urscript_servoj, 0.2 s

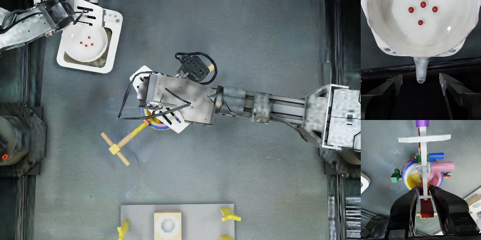R joints -10 33 -33 1 89 130, 76 50 134, -1 -1 -100, -76 -65 1, 18. L joints 46 -4 32 28 38 -53, 320 242 107, 49 -9 -87, 18 98 0, 51. Camera 0 7 849, 7 0 -100, 0 -100 0
servoj([-0.1711, 0.5819, -0.5797, 0.0093, 1.5499, 2.2767]) # right
rq_move(178) # right
servoj([0.8055, -0.0643, 0.5606, 0.4805, 0.6626, -0.9290]) # left
rq_move(41) # left

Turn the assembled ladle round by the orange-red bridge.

servoj([-0.1614, 0.5977, -0.6129, 0.0082, 1.5666, 2.0084]) # right
rq_move(238) # right
rq_move(43) # left
